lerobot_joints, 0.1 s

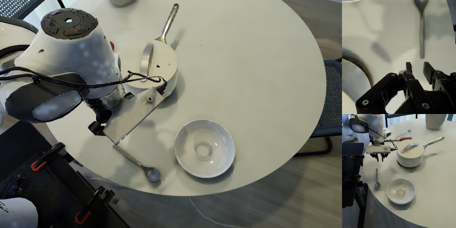R joints -18 -11 10 -161 5 149 -101, 367 -58 123, -1 0 -100, -100 4 1, 23. Camera 273 -321 671, 35 30 -89, 65 -76 0
{"j1.pos": -18.3, "j2.pos": -11.4, "j3.pos": 10.3, "j4.pos": -160.8, "j5.pos": 4.5, "j6.pos": 149.3, "j7.pos": -100.9, "grip.pos": 27}

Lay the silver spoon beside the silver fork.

{"j1.pos": -20.4, "j2.pos": -12.7, "j3.pos": 5.7, "j4.pos": -162.7, "j5.pos": 3.3, "j6.pos": 149.7, "j7.pos": -111.1, "grip.pos": 26}
